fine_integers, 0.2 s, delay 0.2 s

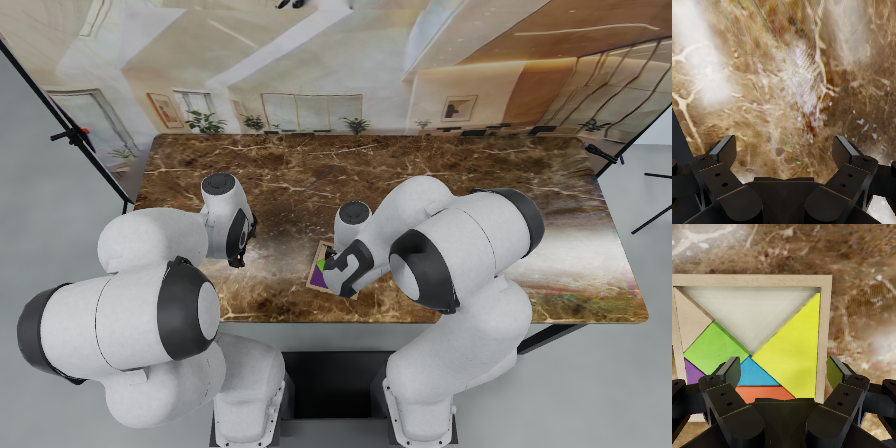R 318 -45 43, 0 0 -100, -26 -96 0, 77. L 340 243 123, 0 0 -100, 97 -26 0, 85. Camera -139 9 1144, 48 -1 -88, -1 -100 1
31801,-4535,4283,31098,-4153,76,7722,34016,24290,12337,24947,19094,37,8483

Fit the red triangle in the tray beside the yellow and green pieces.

31718,-4588,6673,31089,-4127,24,7727,34025,24289,12344,24952,19101,45,8476
